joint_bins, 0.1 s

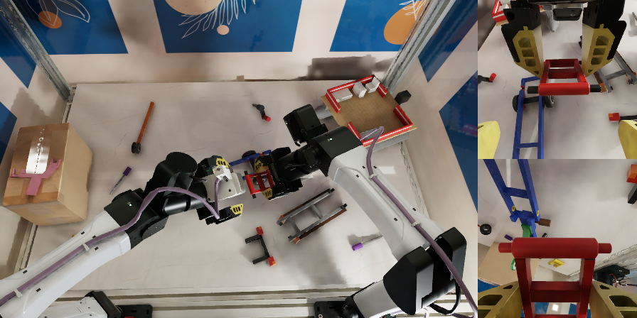R joints 25 93 84 -62 -31 98, 286 -75 197, 4 59 -81, -92 -30 -26, 45. L joints -44 75 60 -19 15 29, 257 -3 232, 39 -73 -55, -92 -29 -26, 84. Camera -37 -10 905, 48 -1 -88, -2 -100 0

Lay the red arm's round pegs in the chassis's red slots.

128 128 127 129 128 128 0 128 128 128 128 128 128 233
